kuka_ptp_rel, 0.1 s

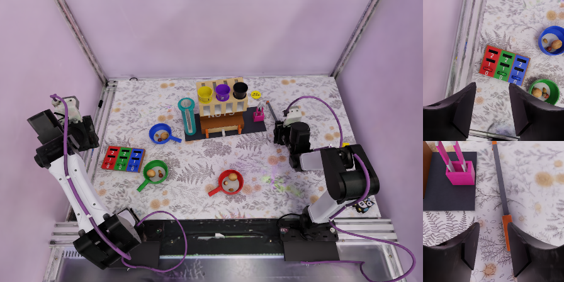R joints 8 93 27 42 0 0, 395 -253 69, 91 12 -40, 13 -99 0, 41. L joints 36 60 67 -51 19 18, 247 435 261, 75 14 -65, 19 -98 0, 46. Camera -180 15 967, 50 2 -86, 0 -100 -2

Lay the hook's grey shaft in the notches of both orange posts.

R: PTP_REL {A1 -0.89, A2 0.46, A3 -0.01, A4 0.56, A5 -1.48, A6 -0.88}
R: GRIP(40.1)
L: GRIP(46.1)
